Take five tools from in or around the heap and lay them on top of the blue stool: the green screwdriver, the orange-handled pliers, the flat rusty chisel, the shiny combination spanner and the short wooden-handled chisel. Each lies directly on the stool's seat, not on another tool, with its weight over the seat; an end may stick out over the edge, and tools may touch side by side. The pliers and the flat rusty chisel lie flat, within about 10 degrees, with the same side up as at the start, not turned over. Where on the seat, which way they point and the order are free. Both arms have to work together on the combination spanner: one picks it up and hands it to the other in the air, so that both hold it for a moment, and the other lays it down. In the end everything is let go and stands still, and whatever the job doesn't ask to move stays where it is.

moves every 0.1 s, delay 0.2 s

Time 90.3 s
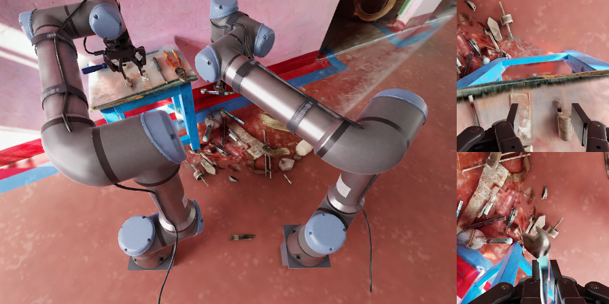C559 R498663414500600500474500403012 L416658428504600499405504470055

L530508498501524492500
L532508498502525491500
L534509496502527491500
L536507495503528491500
L538506494504530490500
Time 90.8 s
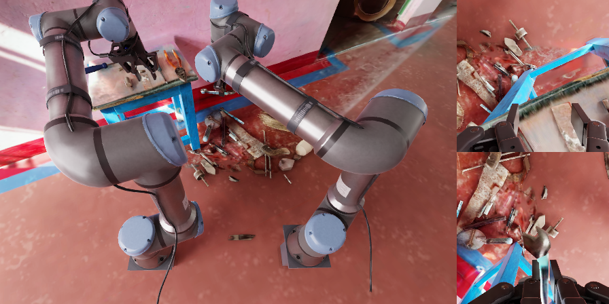C559 R498663414500600500474500403012 L429661428516599498401516506055

L539506494505530489500
L540505493505530488500
L540505493506530488500
L539504492507530488500
L539504491508530488500
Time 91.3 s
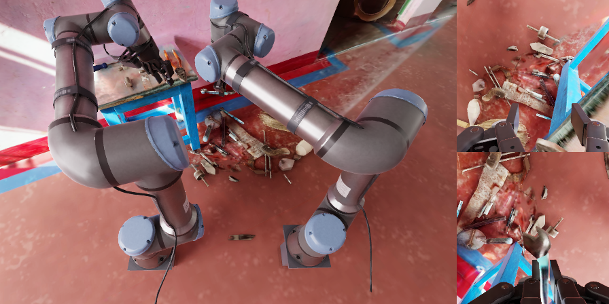C559 R498663414500600500474500403012 L446664426530595494419529551055

L539503491509529487500
L538502490510528487500
L536501490510527487500
L535500489510526487500
L533500490510525488500
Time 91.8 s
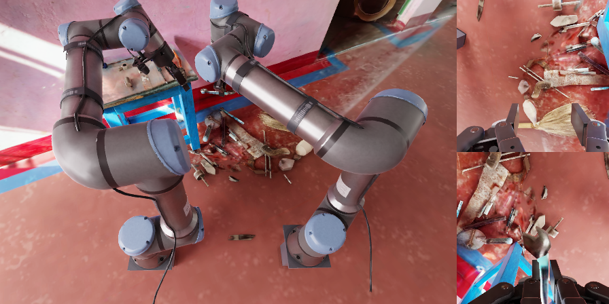C559 R498663414500600500474500403012 L464666423545589490458531586055

L531500490510523488500
L529500491510521489500
L527499491510519489500
L524499492510517490500
L521499492509515490500
